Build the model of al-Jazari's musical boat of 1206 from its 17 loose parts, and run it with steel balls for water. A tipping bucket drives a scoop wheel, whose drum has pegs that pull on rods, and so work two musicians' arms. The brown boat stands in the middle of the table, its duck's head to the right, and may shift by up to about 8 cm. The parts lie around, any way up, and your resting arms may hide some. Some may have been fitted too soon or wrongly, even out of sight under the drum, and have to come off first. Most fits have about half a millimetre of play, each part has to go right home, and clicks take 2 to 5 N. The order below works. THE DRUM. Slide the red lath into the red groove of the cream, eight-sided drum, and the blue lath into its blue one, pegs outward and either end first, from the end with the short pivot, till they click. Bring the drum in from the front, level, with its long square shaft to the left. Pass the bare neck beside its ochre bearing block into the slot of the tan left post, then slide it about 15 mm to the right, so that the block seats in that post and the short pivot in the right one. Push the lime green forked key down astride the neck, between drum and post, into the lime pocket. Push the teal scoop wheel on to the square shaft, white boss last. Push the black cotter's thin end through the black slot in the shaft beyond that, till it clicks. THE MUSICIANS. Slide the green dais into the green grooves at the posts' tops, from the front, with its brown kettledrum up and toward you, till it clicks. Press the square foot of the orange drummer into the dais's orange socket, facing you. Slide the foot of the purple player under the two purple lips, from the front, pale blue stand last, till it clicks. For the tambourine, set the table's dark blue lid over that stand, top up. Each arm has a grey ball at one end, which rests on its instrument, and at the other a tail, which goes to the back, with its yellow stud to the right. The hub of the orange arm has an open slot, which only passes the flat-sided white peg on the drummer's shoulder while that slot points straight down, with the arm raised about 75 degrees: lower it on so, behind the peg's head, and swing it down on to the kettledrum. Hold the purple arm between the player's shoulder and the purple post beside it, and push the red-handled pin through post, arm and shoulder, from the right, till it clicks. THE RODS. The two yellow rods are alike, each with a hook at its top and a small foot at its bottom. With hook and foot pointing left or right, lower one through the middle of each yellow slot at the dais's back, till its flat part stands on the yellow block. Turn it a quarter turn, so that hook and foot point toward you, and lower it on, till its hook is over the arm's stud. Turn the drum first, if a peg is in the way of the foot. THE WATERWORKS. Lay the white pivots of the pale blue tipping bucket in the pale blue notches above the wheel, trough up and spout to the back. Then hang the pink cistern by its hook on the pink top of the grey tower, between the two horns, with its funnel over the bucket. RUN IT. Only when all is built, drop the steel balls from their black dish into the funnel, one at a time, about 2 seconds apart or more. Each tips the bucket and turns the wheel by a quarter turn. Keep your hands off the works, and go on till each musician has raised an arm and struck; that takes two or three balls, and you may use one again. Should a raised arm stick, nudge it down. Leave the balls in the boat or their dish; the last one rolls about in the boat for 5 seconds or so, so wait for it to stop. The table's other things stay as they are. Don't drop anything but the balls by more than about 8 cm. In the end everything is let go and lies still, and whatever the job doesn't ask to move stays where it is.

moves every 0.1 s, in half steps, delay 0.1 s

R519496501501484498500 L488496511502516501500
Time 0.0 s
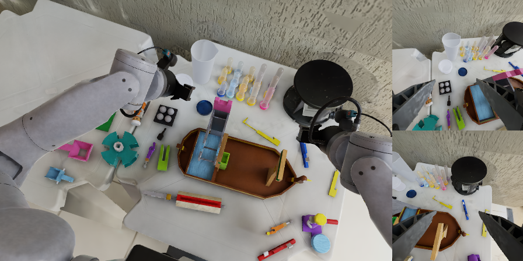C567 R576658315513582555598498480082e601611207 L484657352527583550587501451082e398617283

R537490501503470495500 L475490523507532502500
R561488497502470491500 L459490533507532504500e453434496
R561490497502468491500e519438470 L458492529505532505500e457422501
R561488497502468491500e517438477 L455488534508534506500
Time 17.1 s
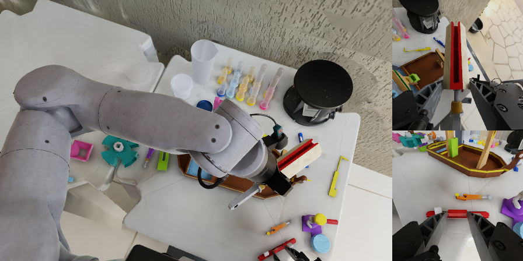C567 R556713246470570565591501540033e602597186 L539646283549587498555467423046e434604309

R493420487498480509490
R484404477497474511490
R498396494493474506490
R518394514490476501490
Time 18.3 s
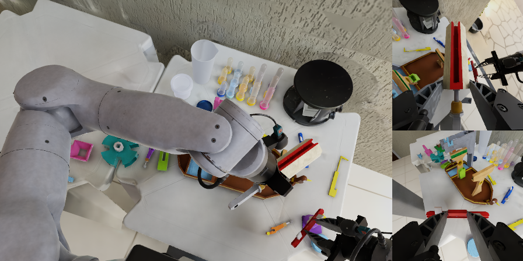C567 R566673259451577541574512566033e600570178 L539646283549587498555467423046e434604309

R541470564498496494490
R523480542
R524482543499498498490
R532480550495498497490
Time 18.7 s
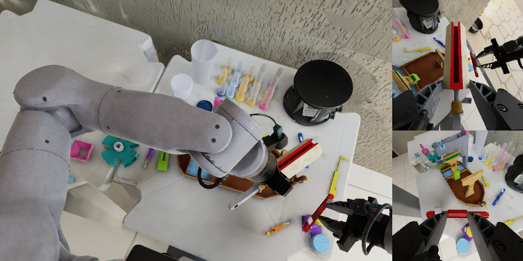C567 R572669268452579539574512567033e601574179 L539646283549587498555467423046e434604309

R540472566498498494490
R521480542
R520480544501500498490
R530480550497500497490
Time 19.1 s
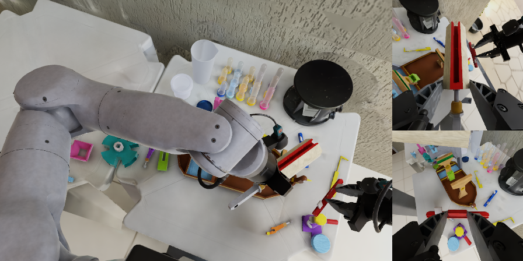C567 R578665276454581536573512567033e603580183 L539646283549587498555467423046e434604309

R536472567498500494490
R518480547
R515478548499498498490
R524478554495498497490
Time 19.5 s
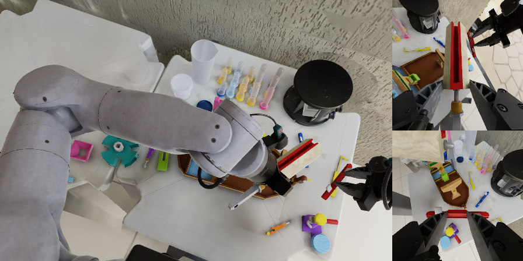C567 R585662286457584532573511567033e605588191 L539646283549587498555467423046e434604309

R527468572499500496490
R513478548
R509476549499502498490
R518472555495502495490
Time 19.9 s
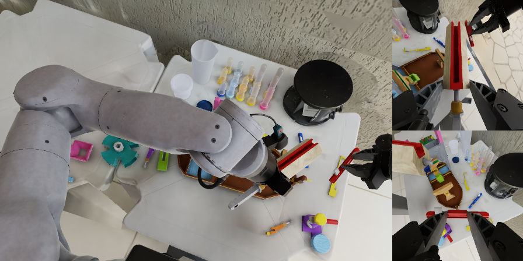C567 R590658296460587530574511567033e606594200 L539646283549587498555467423046e434604309

R517464572499502496490
R507476550
R492464556497504497490
R488448573492508492490
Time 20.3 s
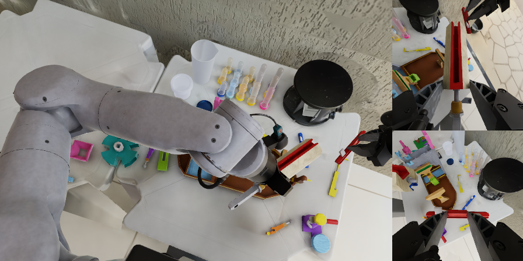C567 R593653306464589528576510564033e605597211 L539646283549587498555467423046e434604309

R469446562499508496490
R461466527502508499490
R468484502502506501490e504484491
R475488498502506501490e505482488
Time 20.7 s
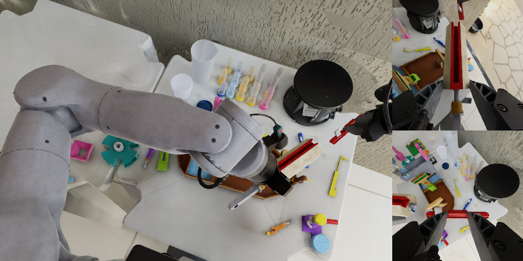C567 R587645315467590529580510559033e605596219 L539646283549587498555467423046e434604309

R488490495499506498490
R489490497
R489492499500502500490
R492492500
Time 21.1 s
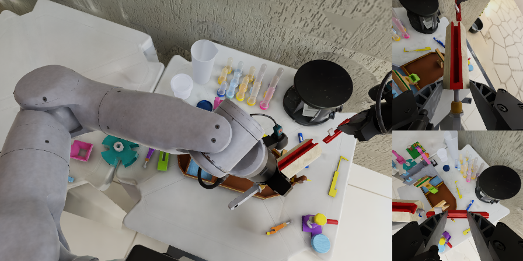C567 R584644314469590530582510556033e605594217 L539646283549587498555467423046e434604309

R490494501500504500490
R489496499
R489494499501502502490
R495496497
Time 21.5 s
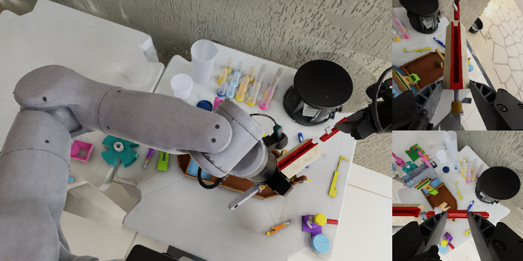C567 R582642314469590531583510555033e605594217 L539646283549587498555467423046e434604309

R501496498
hold
hold
hold
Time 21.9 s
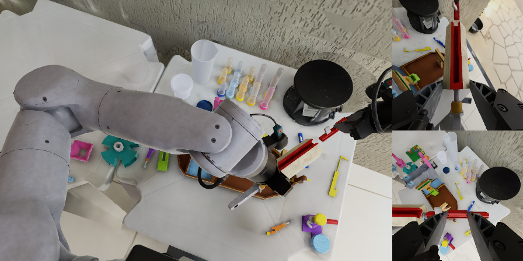C567 R581642314469590531583510554033e606593217 L539646283549587498555467423046e434604309

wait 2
R498500501
R498500499
R498500499
hold
R496500499
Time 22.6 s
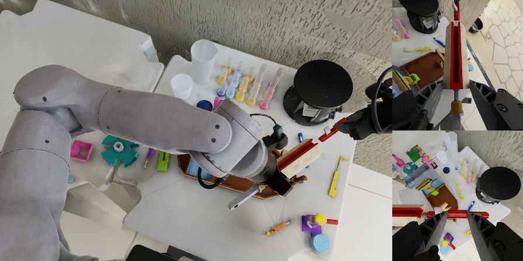C567 R581642314469590531584510554033e606592216 L539646283549587498555467423046e434604309

R496500499
R498500499502500501490
R498500501
R498502499
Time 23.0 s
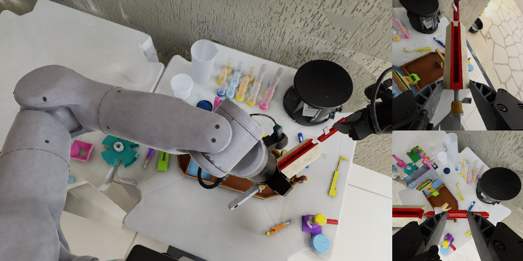C567 R581642314469589532584510554033e606591216 L539646283549587498555467423046e434604309

R496500499e501486498
R496500499e503482497
R500498500
R498498501
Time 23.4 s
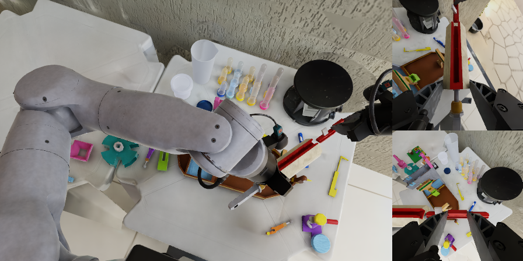C567 R580642314468589532584511554033e606590215 L539646283549587498555467423046e434604309

R496500501
R496500499
R496500499
hold
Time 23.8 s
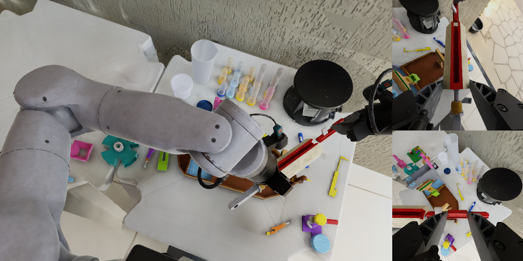C567 R579642314468589532583510554033e606590215 L539646283549587498555467423046e434604309

hold
hold
R498500499
R493500496
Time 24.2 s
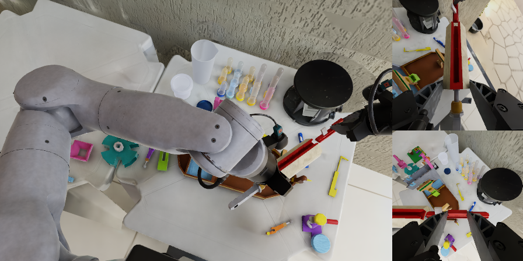C567 R579642314468589532583510554033e606590215 L539646283549587498555467423046e434604309

R493500496
R493498496
R490498492
R487498491
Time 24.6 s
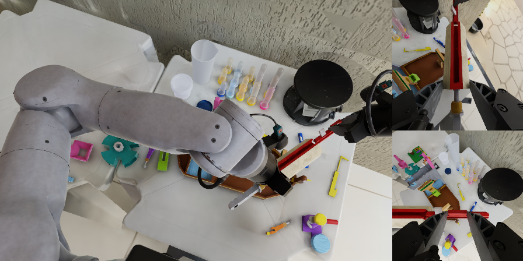C567 R578642313468589532583510554033e606589215 L539646283549587498555467423046e434604309

R487498491
R485498489
R487498489
R487496489
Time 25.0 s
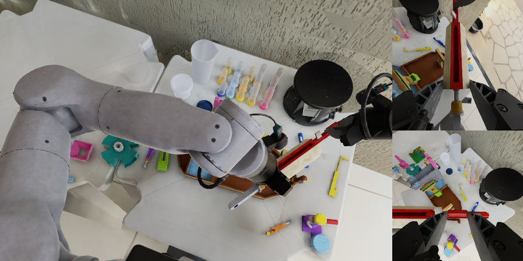C567 R575642311468589532584510554033e607587213 L539646283549587498555467423046e434604309

R487498491
R487496491
R487496491
R487496491
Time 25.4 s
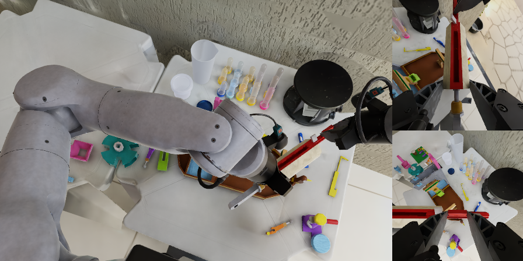C567 R572641309468589532583511554033e607585211 L539646283549587498555467423046e434604309

R487498491
R487498491
R487498489
R485496489
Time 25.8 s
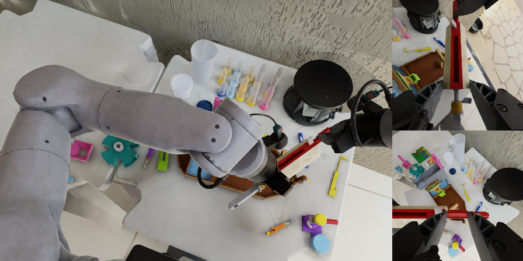C567 R570641307468589532584510554033e607583210 L539646283549587499555467423046e434604309

R485496489
R485496489
R487498491
R487498491
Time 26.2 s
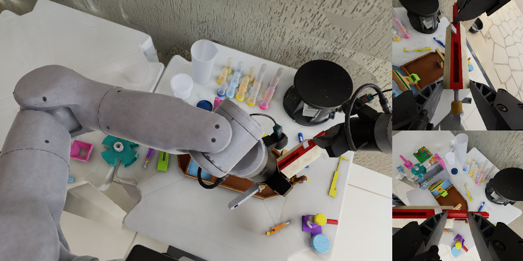C567 R566640305468589532584510554033e607581209 L539646283549587498555467423046e434604309

R485498489
R478496487
R473496484
R478498487
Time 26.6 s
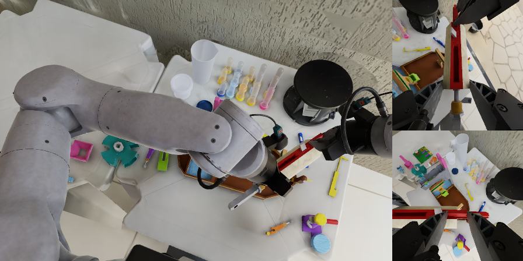C567 R563640303469589532584510554033e607579208 L539646283549587498555467423046e434604309

R485498489
R482498488
R482498488
R485498489
